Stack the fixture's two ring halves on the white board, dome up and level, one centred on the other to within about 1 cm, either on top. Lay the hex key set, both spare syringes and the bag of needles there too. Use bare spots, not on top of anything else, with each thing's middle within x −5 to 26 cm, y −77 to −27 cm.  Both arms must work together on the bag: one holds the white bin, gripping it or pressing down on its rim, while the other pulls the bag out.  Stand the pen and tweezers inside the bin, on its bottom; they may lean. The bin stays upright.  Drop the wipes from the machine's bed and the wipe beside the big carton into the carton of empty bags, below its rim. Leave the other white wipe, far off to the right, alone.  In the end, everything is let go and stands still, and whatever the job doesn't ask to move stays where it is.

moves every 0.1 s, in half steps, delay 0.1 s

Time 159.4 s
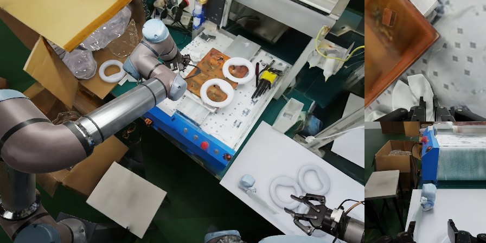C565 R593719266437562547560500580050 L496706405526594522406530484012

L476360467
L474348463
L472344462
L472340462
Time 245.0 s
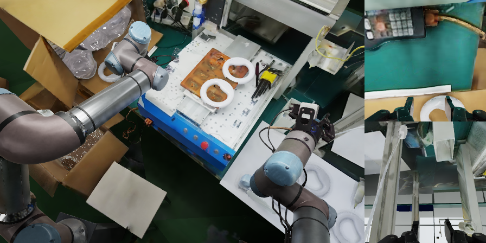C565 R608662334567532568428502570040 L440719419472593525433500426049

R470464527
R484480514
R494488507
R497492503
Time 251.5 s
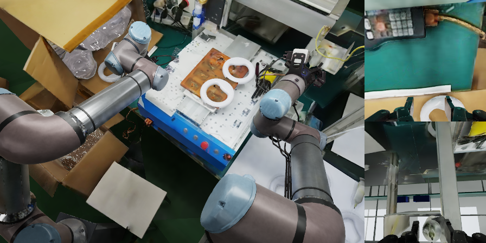C565 R615661380568524569429500570040 L440719419472593525433500426049

R498500501500500500461
hold
R498500501500500500472
R498500501500500500473
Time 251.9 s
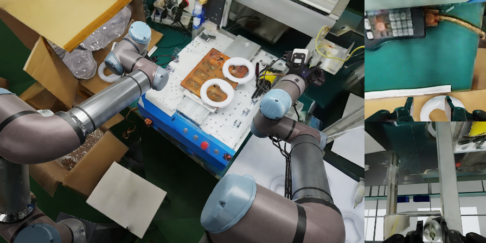C565 R615661380568524569429500570028 L440719419472593525433500426049

R500500500500500500473
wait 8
R487486486
R473472475
R475472474
R477476479
R487486486
R492492493
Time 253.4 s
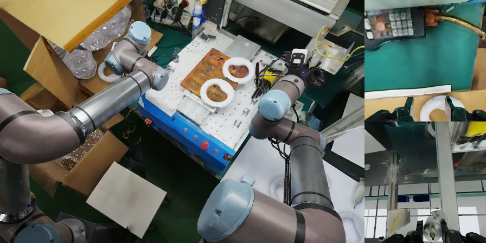C565 R613658378568524569429500570028 L440719419472593525433500426049

R496494495
R497496497
R497496497
R497498497
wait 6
R503500488498500501490
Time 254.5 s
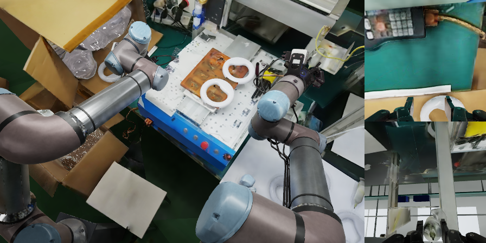C565 R612658377568524569429500570028 L440719419472593525433500426049

R510504458494500501490
R515512412488502503490
R518524356483502506490
R513540303477504508490
R503558259473504512490
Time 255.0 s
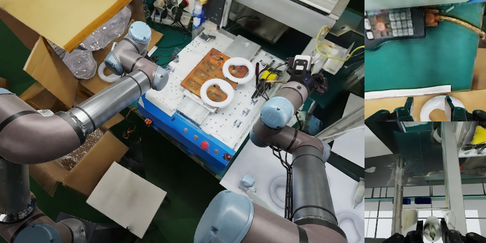C565 R613658368568528568429502571028 L440719419472593525433500426049

R498552303478502510490
R482568286477502513490
R463584279478502514490
R447598267476504515490
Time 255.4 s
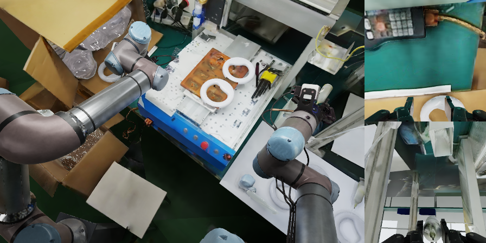C565 R613665341567537564430506571028 L440719419472593525433500426049

R452582317482504513490
R446586329483504512490
R447580355485502511490
R453568383489502509490
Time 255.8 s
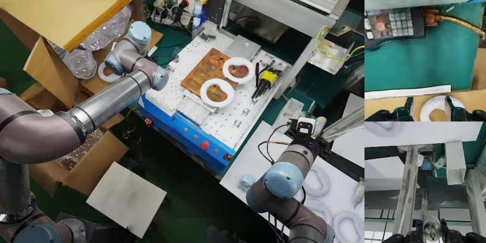C565 R607675317566546559431508572028 L440719419472593525433500426049

R465550419493500508490
R478532453495500504490
R488518475
R497510488
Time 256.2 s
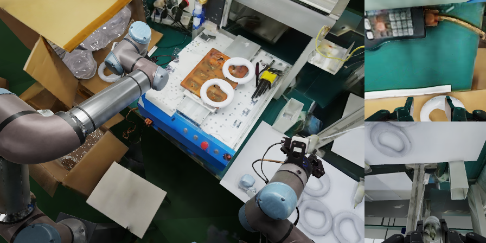C565 R602681306565550557431508572028 L440719419472593525433500426049

R499506494
hold
hold
hold
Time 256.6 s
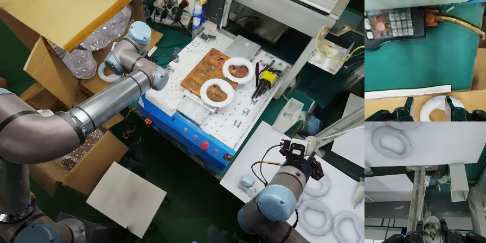C565 R602682305565551557431508572028 L440719419472593525433500426049

R517512503496500502490
R561542508492496506490
R621588506483492510490
R692638496477488517490
R668622494481490515490
R710656468482486519490
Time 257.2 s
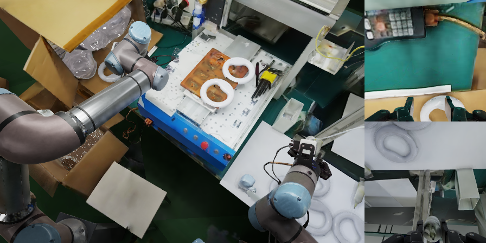C565 R614691305561556555428510569028 L440719419472593525433500426049

R660620469489490514490
R695652440490486518490
R715678407496486520490
R676646418499488516490
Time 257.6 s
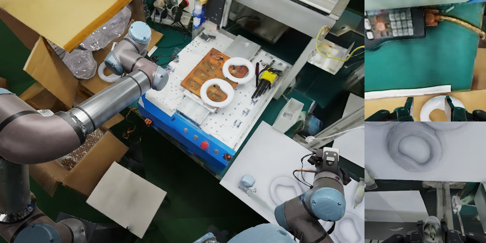C565 R636708301554564555424509565028 L440719419472593525433500426049

R678656395503490516490
R656644389508490512490
R627622398507492510490
R590588424507494506490
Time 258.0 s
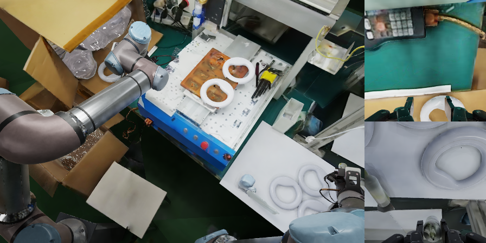C565 R658726290547567557421503561028 L440719419472593525433500426049

R555554451504498505490
R530530473
R516514486
R508508494
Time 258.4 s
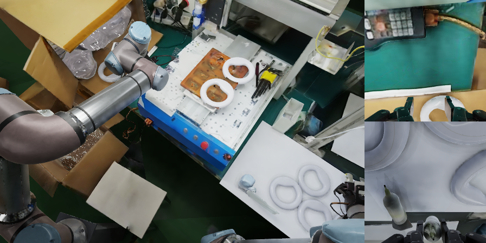C565 R666735282544567559420500560028 L440719419472593525433500426049

R505504498
R502502499
R503502501
hold
R503524497
R500562487
R499582483
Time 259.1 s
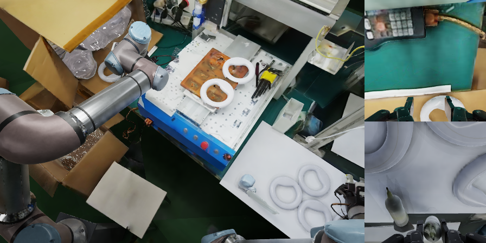C565 R667736282544567559420500560028 L440719419472593525433500426049

R498572486
R497554488
R497536493
R498520496
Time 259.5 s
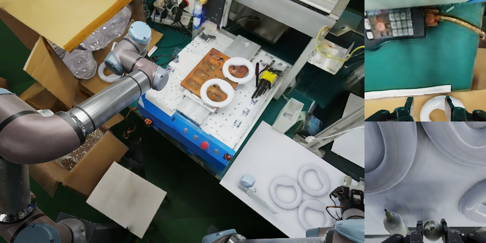C565 R667743280545567559420500560029 L440719419472593525433500426049

R499510498
R499508498
R499506498
R499506498
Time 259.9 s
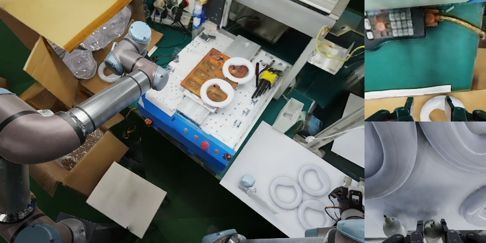C565 R667745280545567559420500560028 L440719419472593525433500426049

R499504498
R499504498
R499504498
R500504500
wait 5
R500500500500500500514
R499498498500500500514
R499498498500500500514
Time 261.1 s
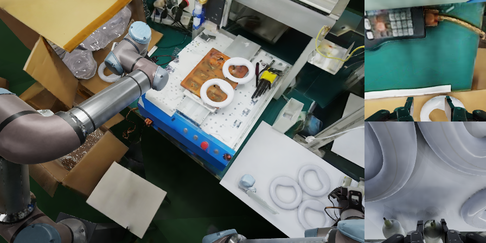C565 R666745280544567559420500560028 L440719419472593525433500426049

R499496498500500500515
R477460479500500500513
R457424463
R429396480494502501500
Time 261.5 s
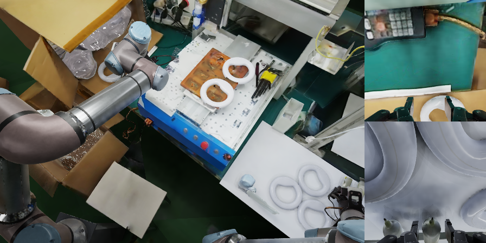C565 R666745279544568559420499560042 L440719419472593525433500426049

R404382502490502502500
R388380529485504505500
R376380550483506506500
R402408545485504507500
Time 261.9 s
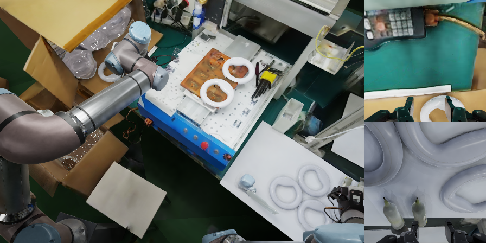C565 R656732278544570556421501561042 L440719419472593525433500426049

R400408550485506507500
R397408554485506507500
R387398560484506507500
R379390566481506506500
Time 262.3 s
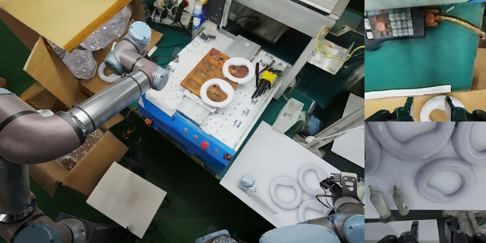C565 R645722283543574551422502562042 L440719419472593525433500426049

R405410552486504504500
R401408554485504505500
R398404555485506505500
R388396562483506506500
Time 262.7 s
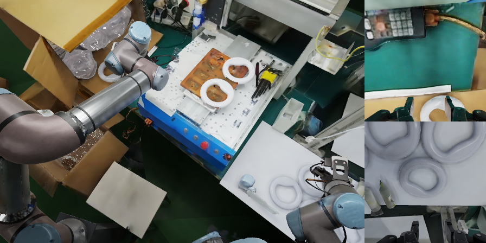C565 R631709291541580544423505564042 L440719419472593525433500426049

R379386566481506506500
R405410552487504506500
R401406554487504506500
R398404555485506507500
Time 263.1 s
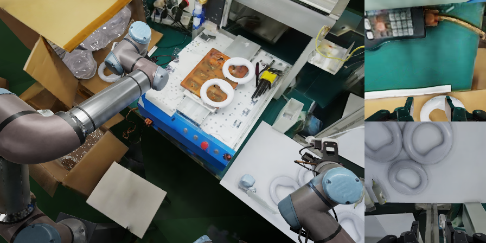C565 R618698299540584537425507566042 L440719419472593525433500426049

R419422544489504505500
R442442531492504501500
R466464518
R483480510
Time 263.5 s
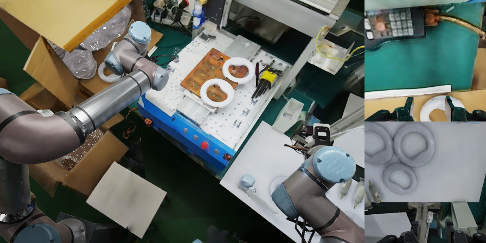C565 R608689304539587532426509567042 L440719419472593525433500426049

R492488506
R495492504
R499492503
R499494503
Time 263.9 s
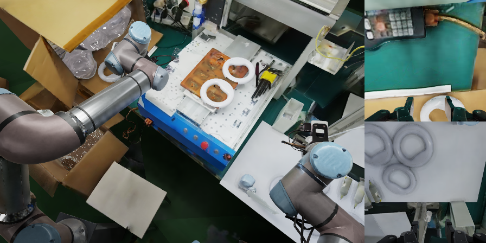C565 R606688305539587531426509567042 L440719419472593525433500426049

R501494502
R500496500
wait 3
R494496511501498502500
R480492542499498507500
R452488588496496515500
R417486637494494525500
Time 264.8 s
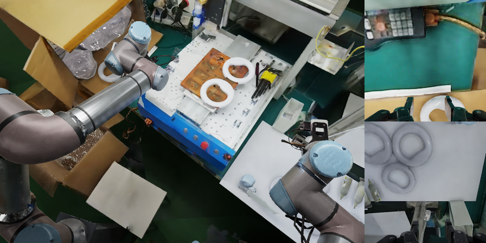C565 R605687306538587531426509567042 L440719419472593525433500426049

R375484680488492532500
R330484711483490536500
R356488671485492529500
R324492674482492528500
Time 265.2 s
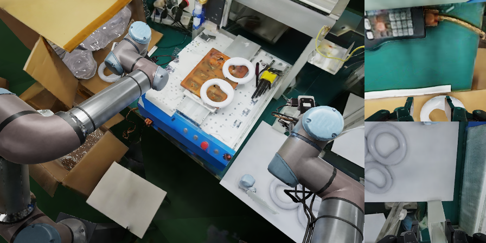C565 R593685326527592528423502564042 L440719419472593525433500426049

R296496670478492525500
R333500631482494519500
R310502628480494518500
R305506613479496516500
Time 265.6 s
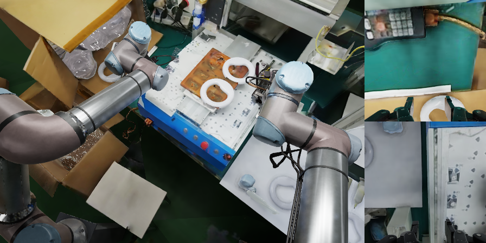C565 R574684344517596523421499562042 L440719419472593525433500426049

R308506599478496514500
R337506576481496511500
R386506550485498507500
R430504530491498504500
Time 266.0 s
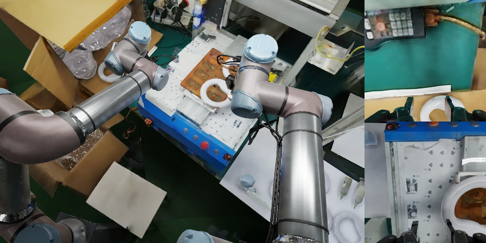C565 R550684358509599514420499560042 L440719419472593525433500426049

R463504515
R482504508
R491502504
R496502502
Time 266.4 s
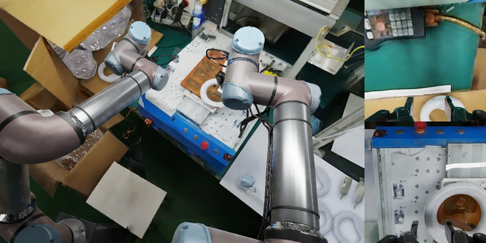C565 R544685360508599511420500560042 L440719419472593525433500426049

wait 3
R498508501
R498514501
R500520500
R499524498
R499524498
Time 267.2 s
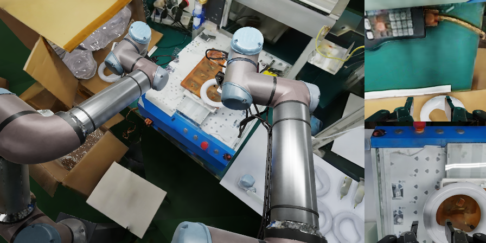C565 R543686360508599511420500560042 L440719419472593525433500426049

R499524498
R499522498
R499520498
R499518498
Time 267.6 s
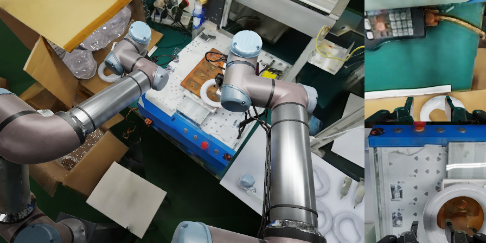C565 R543688360508599511420500560042 L440719419472593525433500426049

R499516498
R499516498
R500514500
R500514500
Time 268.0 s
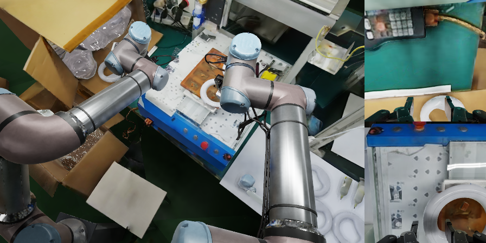C565 R543689360508599511420500560042 L440719419472593525433500426049

R500512500
R499512498
R501512497
R501512497
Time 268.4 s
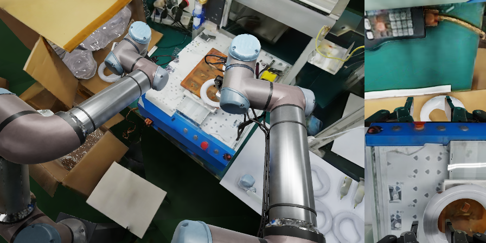C565 R543691360508599511420500560042 L440719419472593525433500426049

R501512497
R500512500
R500510500
R500512500
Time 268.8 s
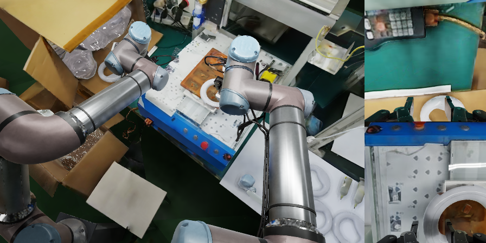C565 R543692360508599511420500560042 L440719419472593525433500426049

R501510497
R501508497
R501506497
R502504499
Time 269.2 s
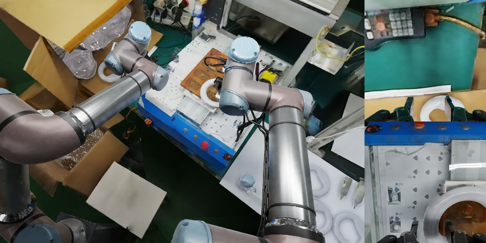C565 R543693360508599511420500560042 L440719419472593525433500426049

hold
hold
hold
R500502500500500500460
R500502500500500500460
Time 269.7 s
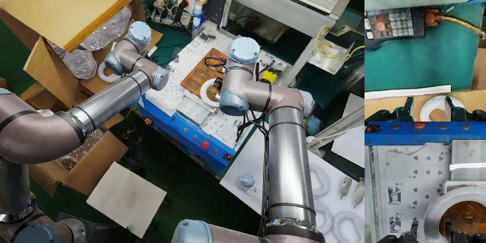C565 R543693360508599511420500560042 L440719419472593525433500426049

R500502500500500500460
hold
R500502500500500500470
R500502500500500500478
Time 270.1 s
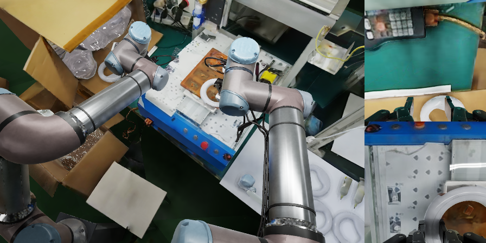C565 R543693360508599511420500560023 L440719419472593525433500426049

R500502500500500500478
R500502500500500500478
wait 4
R499472498
R499442498
R499442498
R500446500
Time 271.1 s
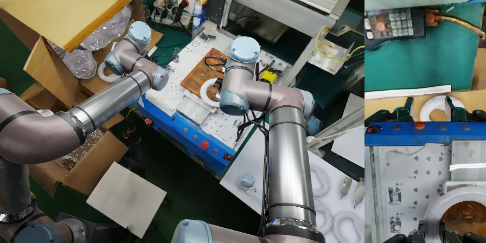C565 R543692360508599511420500560023 L440719419472593525433500426049

R500462500
R500478500
R500486500
R500496500
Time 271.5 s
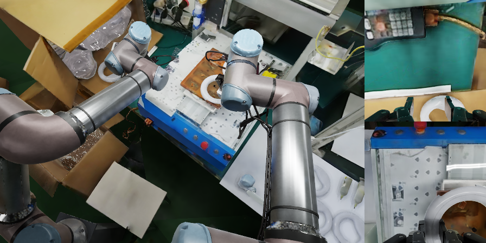C565 R543686360508599511420500560023 L440719419472593525433500426049

hold
R501504502
R501506502
R501506502
R500508500
R500508500
R500508500
R500508500
R500508500
R500508500
R500508500
R500506500
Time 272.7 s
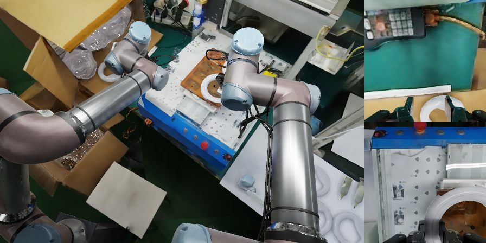C565 R543685360508599511420500560023 L440719419472593525433500426049

R500506500
R500504500
hold
hold
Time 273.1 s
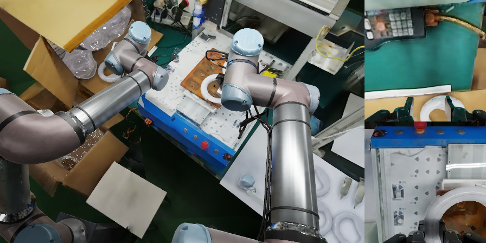C565 R543686360508599511420500560023 L440719419472593525433500426049

R517504488
R562510458
R623522413
R681532358
R658530373
R677542334
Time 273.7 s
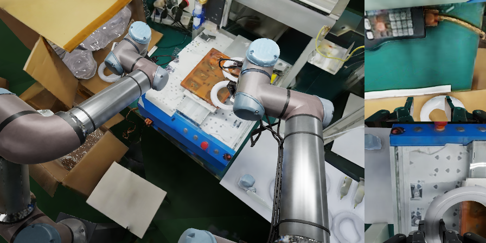C565 R556689351508599511420500560023 L440719419472593525433500426049

R675552304502502499490
R637544337
R629550320
R606552328
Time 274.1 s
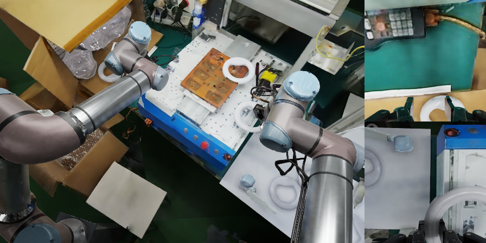C565 R576694331508599511420500560023 L440719419472593525433500426049

R583544354504500498490
R555532394
R532520435
R516510467
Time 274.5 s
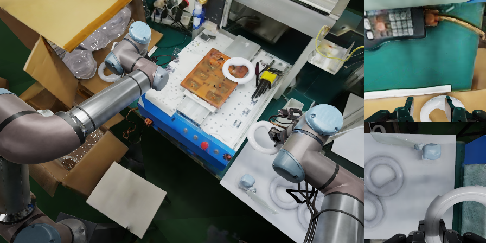C565 R587700313508599512420500560023 L440719419472593525433500426049

R508502483
R503500492
R503498497
hold
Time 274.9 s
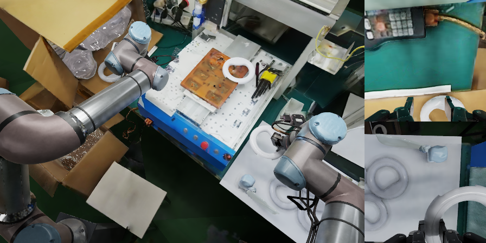C565 R589701310509599512420499560023 L440719419472593525433500426049

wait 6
R503512501
R510550502
R517604499
R522664495498500501490
R519708483
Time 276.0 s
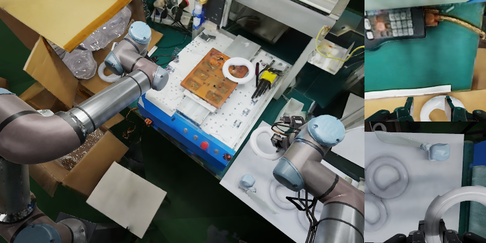C565 R590705310509599513420499560023 L440719419472593525433500426049

R513730470496500502490
R502728457
R494704452
R489658457
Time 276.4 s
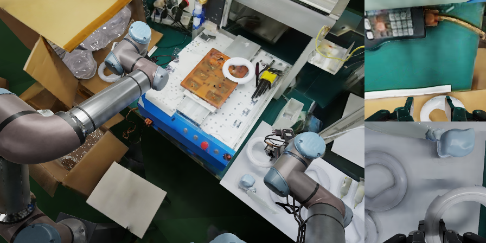C565 R592731308509599512420500560023 L440719419472593525433500426049

R490606467
R493562479
R495534489
R497518493
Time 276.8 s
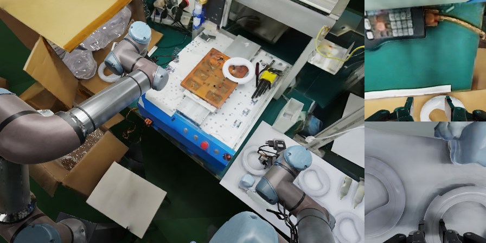C565 R591746303509599512420500560023 L440719419472593525433500426049

R498510496
R498506496
R499504498
R497504499
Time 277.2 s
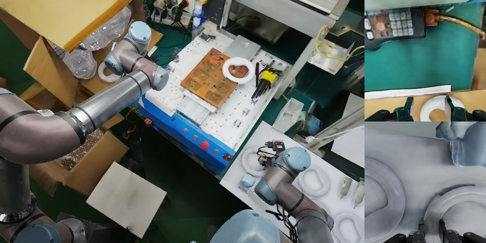C565 R591747303509599512420500560023 L440719419472593525433500426049

hold
hold
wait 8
R502498499500500500521
R502496499500500500521
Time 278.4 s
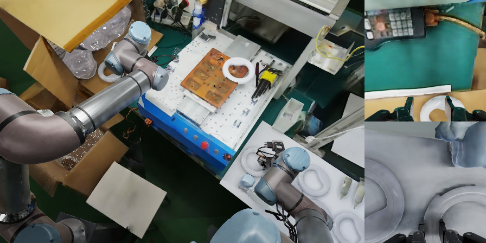C565 R590748303508599511420500560023 L440719419472593525433500426049

R502496499500500500521
R502494499500500500521
R500454513500500500519
R498416525
